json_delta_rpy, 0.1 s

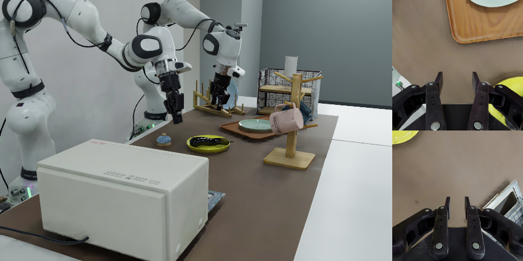R 413 -152 167, 32 -25 -91, 72 -56 41, 27. L 410 254 130, -26 15 -95, 74 -61 -29, 50. Camera 999 -1325 537, -38 87 -30, 92 40 0

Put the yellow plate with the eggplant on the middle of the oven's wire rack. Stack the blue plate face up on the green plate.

{"right": {"position": {"x": -0.3, "y": 1.9, "z": -0.5}, "rotation": {"roll": 0.0, "pitch": 0.0, "yaw": -0.1}}, "left": {"position": {"x": -0.6, "y": 8.1, "z": 2.6}, "rotation": {"roll": 0.4, "pitch": 0.4, "yaw": 0.5}}}
